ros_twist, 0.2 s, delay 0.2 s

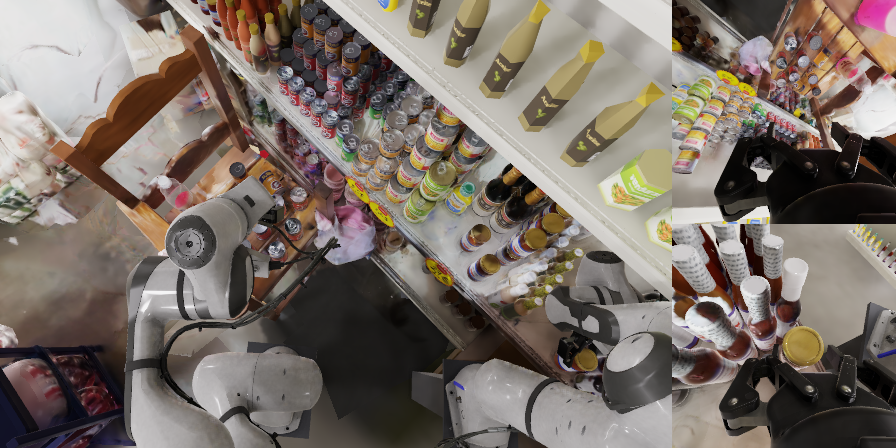R 105 -525 209, -64 -21 -74, -41 91 9, 78. L 355 333 525, 48 0 -88, 3 100 2, 89. Camera 72 133 1335, 30 2 -95, 8 -100 0

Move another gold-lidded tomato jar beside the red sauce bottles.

right_twist: {linear: {x: 0.047, y: 0.081, z: 0.102}, angular: {x: -0.05, y: 0.03, z: 0.13}}
right_gripper: {position: 0.078}
left_twist: {linear: {x: 0.000, y: 0.000, z: 0.000}, angular: {x: 0.00, y: 0.00, z: 0.00}}
left_gripper: {position: 0.089}
